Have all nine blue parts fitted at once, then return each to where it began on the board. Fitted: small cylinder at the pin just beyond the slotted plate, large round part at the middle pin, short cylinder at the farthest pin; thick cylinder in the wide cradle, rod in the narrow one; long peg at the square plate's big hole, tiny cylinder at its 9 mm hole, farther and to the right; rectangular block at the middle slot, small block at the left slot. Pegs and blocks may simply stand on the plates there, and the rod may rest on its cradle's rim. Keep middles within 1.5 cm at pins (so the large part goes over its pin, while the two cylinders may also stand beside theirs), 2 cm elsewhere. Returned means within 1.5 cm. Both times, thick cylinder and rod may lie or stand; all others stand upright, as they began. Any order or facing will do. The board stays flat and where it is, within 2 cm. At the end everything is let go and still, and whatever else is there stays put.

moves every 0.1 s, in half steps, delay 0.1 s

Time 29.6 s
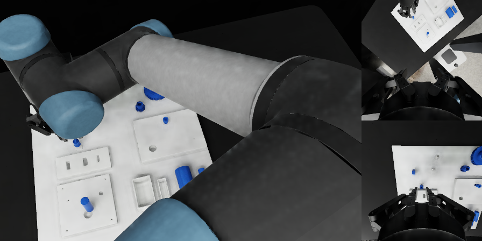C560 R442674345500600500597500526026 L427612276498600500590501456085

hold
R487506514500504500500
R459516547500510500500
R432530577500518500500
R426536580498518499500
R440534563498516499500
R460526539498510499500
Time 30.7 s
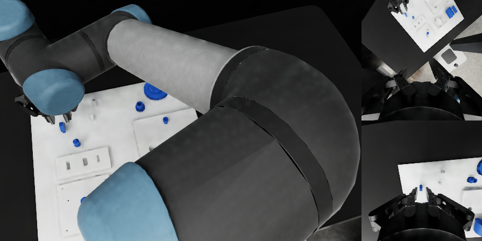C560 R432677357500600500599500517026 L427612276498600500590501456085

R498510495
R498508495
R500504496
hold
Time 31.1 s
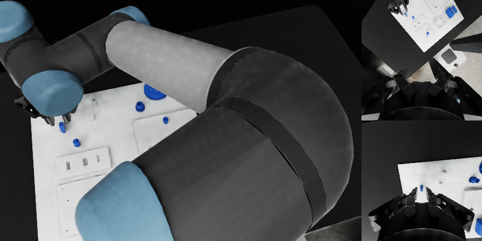C560 R432678356500600500599500517026 L427612276498600500590501456085

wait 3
R502512501
R503534499500498500500
R501546498
R501542498
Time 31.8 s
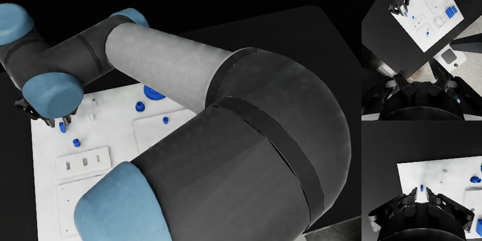C560 R432680356500600500599500517026 L427612276498600500590501456085

R501530498
R500518500
R500510500
R500506500
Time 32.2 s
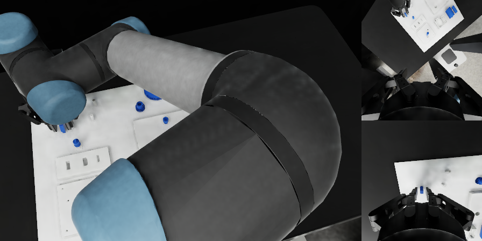C560 R432683356500600500598500517026 L427612276498600500590501456085

R500504500
hold
hold
hold
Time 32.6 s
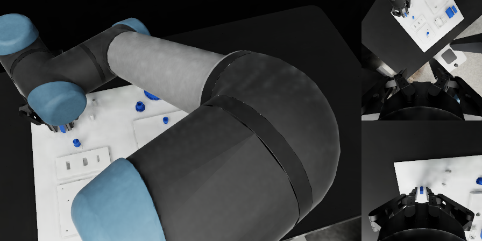C560 R432684356500600500598500518026 L427612276498600500590501456085

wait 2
R500500500500500500475
R500500500500500500475
R500500500500500500475
hold
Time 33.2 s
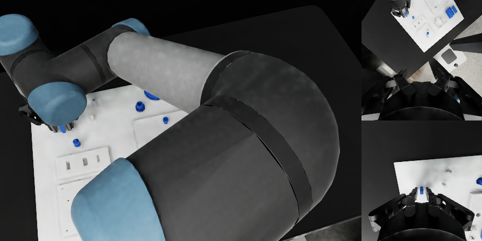C560 R432684356500600500598500518022 L427612276498600500590501456085

R500500500500500500482
R500500500500500500491
R500500500500500500491
R500500500500500500491
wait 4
R500488500
R500476500
R500464500
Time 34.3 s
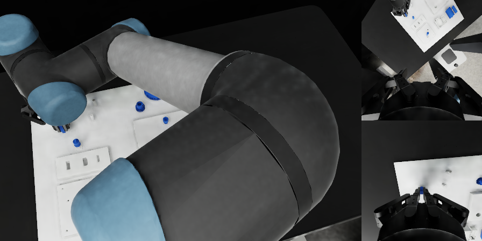C560 R432684356500600500598500518009 L427612276498600500590501456085

R499452502
R499444502
R498440504
R498438504
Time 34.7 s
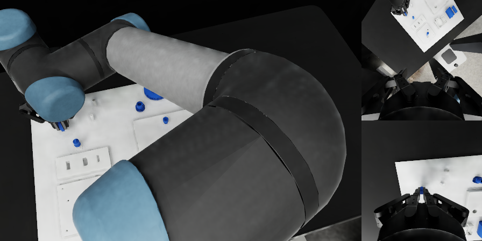C560 R432681355501600499598500518009 L427612276498600500590501456085

R498444504
R498456504
R498466504
R498476504
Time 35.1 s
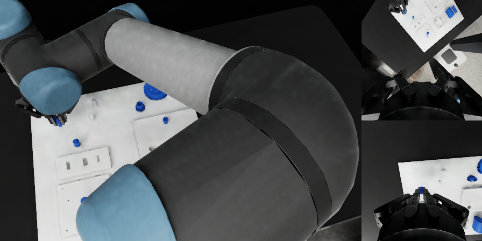C560 R432676355501600499598500518009 L427612276498600500590501456085

R498480504
R498484504
R499490502
R499494502
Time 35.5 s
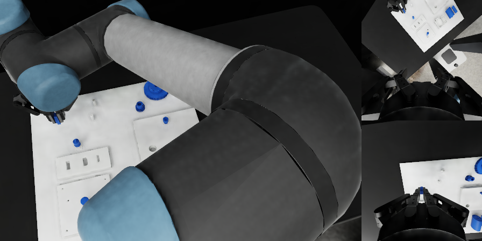C560 R432674356500600499598500518009 L427612276498600500590501456085

hold
hold
R500504500
R500504500
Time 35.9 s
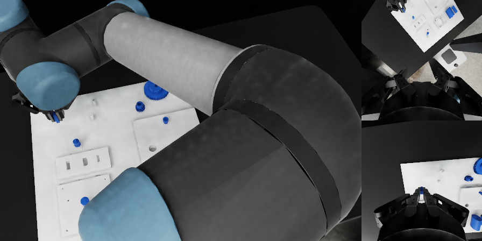C560 R432673356500600500598500518009 L427612276498600500590501456085

R500504500
R500504500
R500504500
R500504500
R500504500
R503506470500496500491
R511506404500490500491
R523508339500486500491
R529506322500484500491
R527502356500488500491
R518500403500492500491
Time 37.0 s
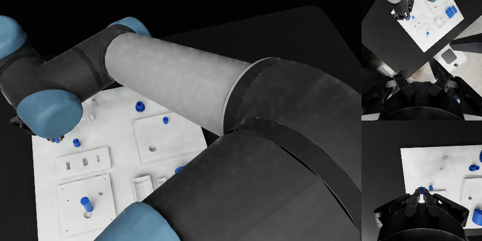C560 R434674341500600499597500522009 L427612276498600500590501456085

R512498446
R506496472
R502496486
R502494492
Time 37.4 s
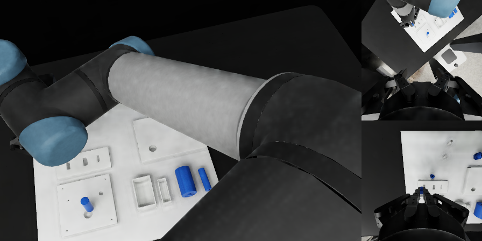C560 R435675333500600499597500525009 L427612276498600500590501456085

R500496496
R499496497
hold
hold
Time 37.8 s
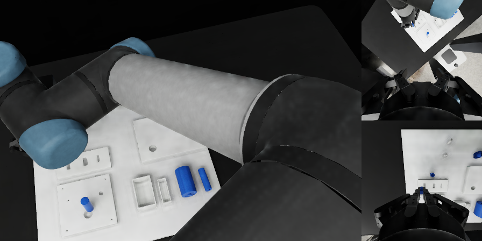C560 R436674332500600499597500525009 L427612276498600500590501456085

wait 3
R499518502
R501548503
R501564503
R502560501
R503546499
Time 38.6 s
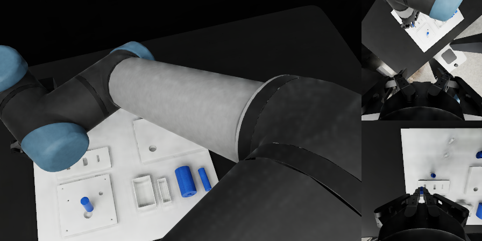C560 R435677332500600500597500525009 L427612276498600500590501456085

R503530499
R503520499
R503514499
R503506499
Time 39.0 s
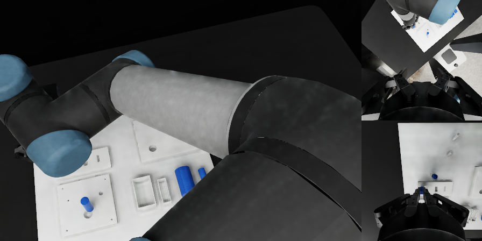C560 R435681332500600500597500525009 L427612276498600500590501456085

hold
hold
hold
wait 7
R502498501500500500539
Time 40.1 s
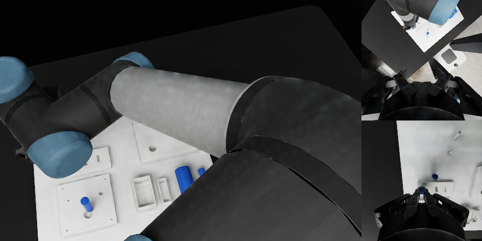C560 R435682332500600500597500525009 L427612276498600500590501456085

R502498501500500500539
R502498501500500500539
R502498501500500500539
R502496501500500500534
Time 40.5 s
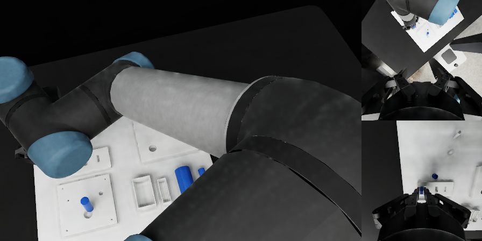C560 R435682332500600500597500525022 L427612276498600500590501456085

R500496500500500500519
R499496502
R499496502
R497496501
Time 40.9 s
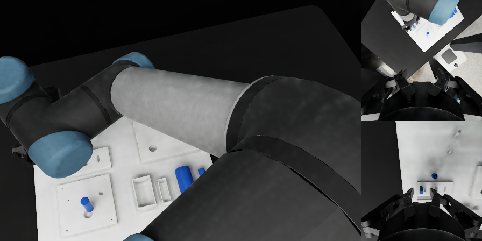C560 R436682332500600499597500525048 L427612276498600500590501456085

R497496501
R497496501
R497496501
R497496501
hold
R499486502
R500476500
R500466500
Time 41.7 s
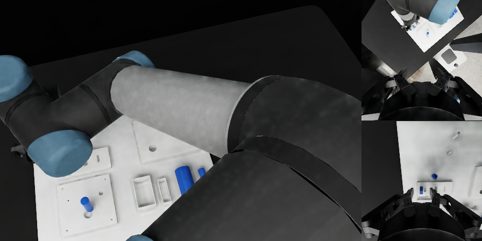C560 R436681332500600500597500525048 L427612276498600500590501456085

R500458500
R501456498
R501462498
R501474498
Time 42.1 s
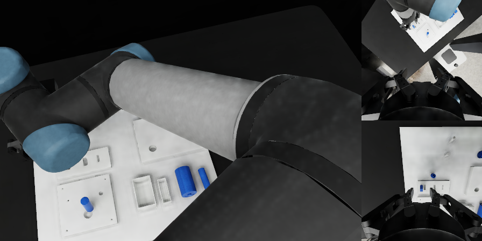C560 R435677332500600500597500525048 L427612276498600500590501456085

R501484498
R501492498
hold
hold
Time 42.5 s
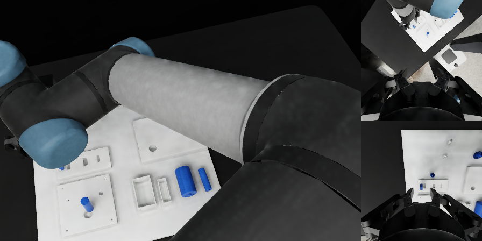C560 R436674332500600500597500525048 L427612276498600500590501456085

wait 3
R516506527
R561512596
R629522685
R621522672
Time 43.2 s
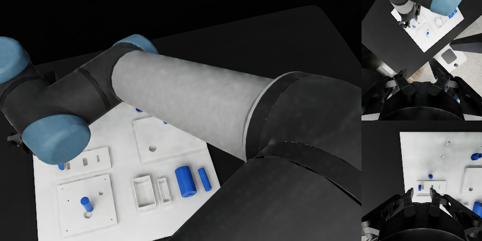C560 R438674336500600500597500525048 L427612276498600500590501456085

R684530727
R647526673
R697532703
R655526651
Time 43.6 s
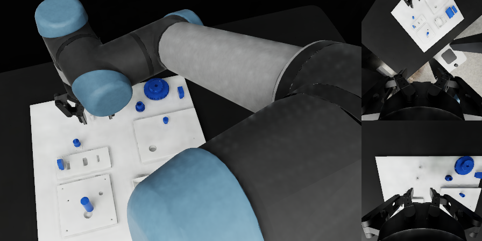C560 R456676359500600500597500525048 L427612276498600500590501456085

R683530661
R667528636
R628522600
R587518564
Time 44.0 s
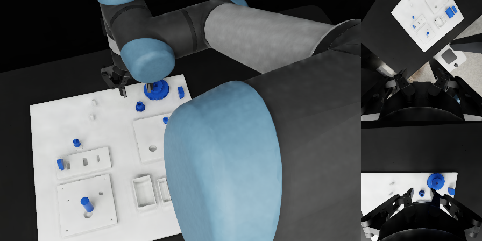C560 R476678378500600500597500525048 L427612276498600500590501456085

R550514536
R527512519
R514510508
R509510504
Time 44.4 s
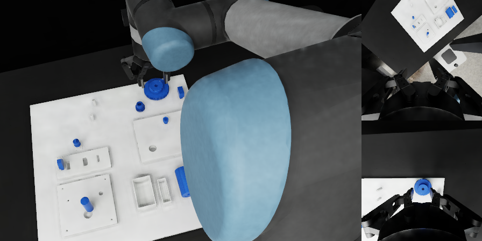C560 R484679384500600500597500525048 L427612276498600500590501456085

R505508503
R502508501
R500504500
hold
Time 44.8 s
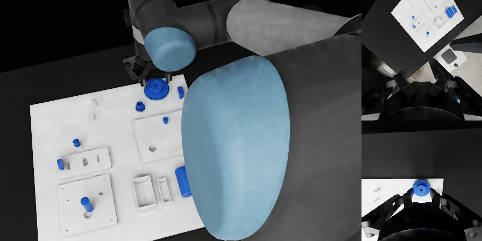C560 R485680385500600499597500525048 L427612276498600500590501456085

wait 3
R498504499
R499516497
R499520497
R499520497
R500516496
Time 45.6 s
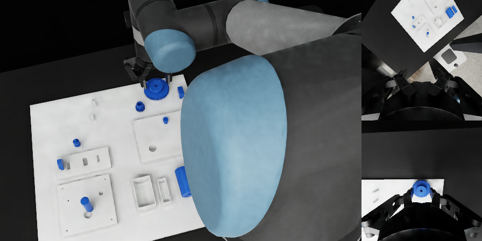C560 R485681385500600500597500525048 L427612276498600500590501456085

R500510496
R500506496
R500504496
R500504496
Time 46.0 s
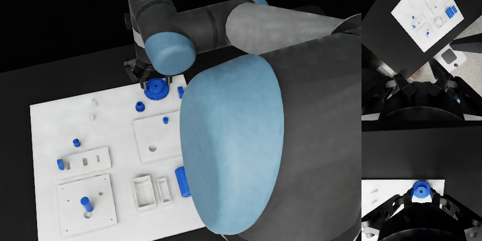C560 R485682385500600500597500525048 L427612276498600500590501456085

R499504497
R499504497
hold
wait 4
R500498500502500501460
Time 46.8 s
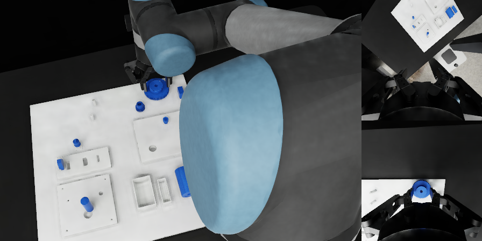C560 R485683384500600499597500525048 L427612276498600500590501456085

R500498500502500501460
R500498500502500501460
hold
R499496502500500500460
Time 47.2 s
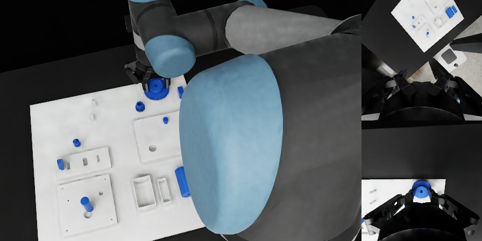C560 R485683384500600500597500525035 L427612276498600500590501456085

R499496502500500500469
R499496502500500500469
R499496502500500500469
R499496502
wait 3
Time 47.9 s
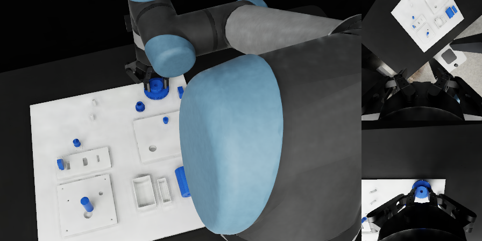C560 R485683384500600500597500525031 L427612276498600500590501456085

R500486500
R500476500
R500464500
R500458500
R500454500
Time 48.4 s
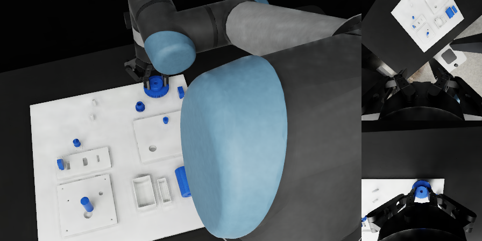C560 R485681384500600500597500525031 L427612276498600500590501456085

R500452500
R501452498
R501458498
R501470498
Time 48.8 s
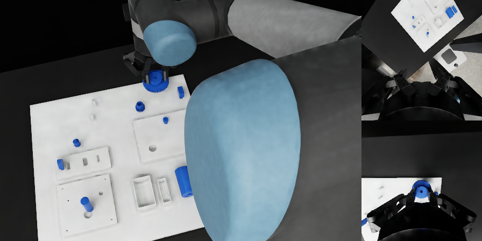C560 R485675384500600500597500525031 L427612276498600500590501456085

R500482500
R500490500
hold
hold
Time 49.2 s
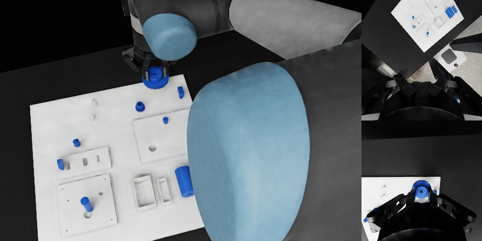C560 R485672384500600500597500525031 L427612276498600500590501456085

hold
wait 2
R453508478505500503490
R351522421516500509490
R259532354526500516490
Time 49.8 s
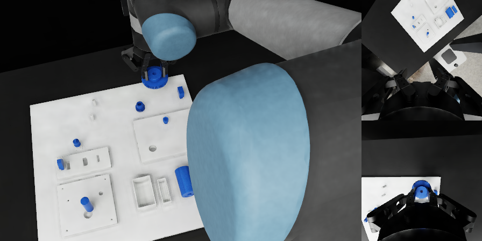C560 R483672384500600501597500525031 L427612276498600500590501456085

R281530364524500515490
R333524390517498512490
R361518396514498513490
R410514428509498509490
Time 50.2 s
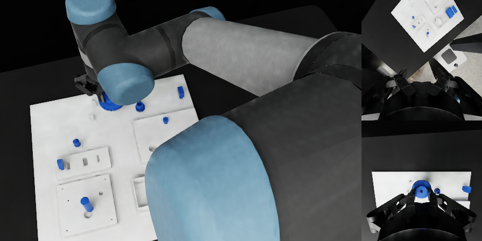C560 R458675369494599510597503525031 L427612276498600500590501456085

R440510448506500507490
R466508469
R485506484
R494504493
